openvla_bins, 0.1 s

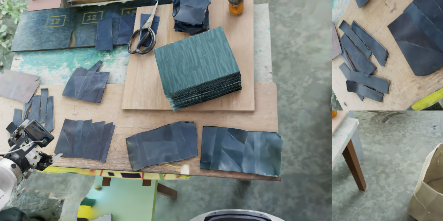R 493 -95 536, -13 -79 59, 95 -28 -16, 126. L -344 77 848, 24 -46 85, 69 70 18, 126. Camera 867, -25 -34 -91

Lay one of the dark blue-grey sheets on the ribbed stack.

128 128 128 128 128 128 255 132 128 135 127 124 145 255
